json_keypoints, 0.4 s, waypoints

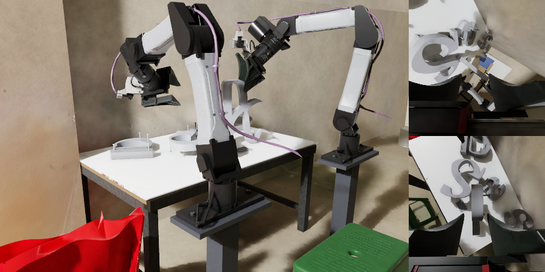R 318 -121 211, 39 64 -66, 88 -47 6, 59. L 414 99 193, 34 -74 -58, 49 -39 78, 70. Camera -538 835 378, 71 -65 -26, -67 -74 0
{"right": {"points": [272.0, -198.2, 290.9, 283.5, -103.0, 208.8, 352.9, -139.5, 213.8]}, "left": {"points": [372.8, 188.0, 262.2, 435.5, 81.3, 228.5, 391.6, 116.1, 157.7]}}

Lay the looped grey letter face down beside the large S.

{"right": {"points": [286.4, -192.8, 268.7, 290.1, -99.5, 183.9, 359.2, -134.8, 183.6]}, "left": {"points": [379.0, 175.9, 256.2, 436.1, 66.4, 221.6, 389.6, 101.7, 152.1]}}
